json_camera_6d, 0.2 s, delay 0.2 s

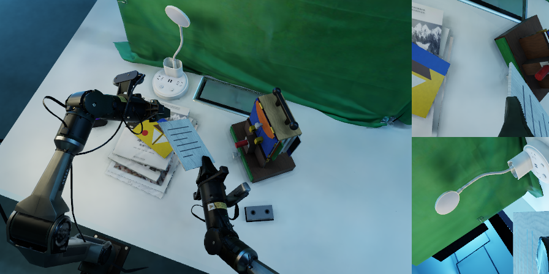R 0 68 864, -17 -78 60, -51 59 63, 4. L -121 -63 834, 58 2 81, 81 -2 -58, 36. Camera 1020, 0 -42 -91
{"right": {"position": [0.000, 0.068, 0.864], "rotation": [0.846, 0.199, 0.495, -0.507, 0.588, 0.630], "gripper": 0.004}, "left": {"position": [-0.121, -0.063, 0.834], "rotation": [-0.008, -1.000, 0.029, 0.812, -0.024, -0.583], "gripper": 0.036}}

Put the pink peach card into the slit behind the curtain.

{"right": {"position": [0.019, 0.087, 0.852], "rotation": [0.768, 0.333, 0.547, -0.630, 0.548, 0.550], "gripper": 0.000}, "left": {"position": [-0.096, -0.011, 0.809], "rotation": [-0.260, -0.941, 0.215, 0.740, -0.337, -0.581], "gripper": 0.036}}
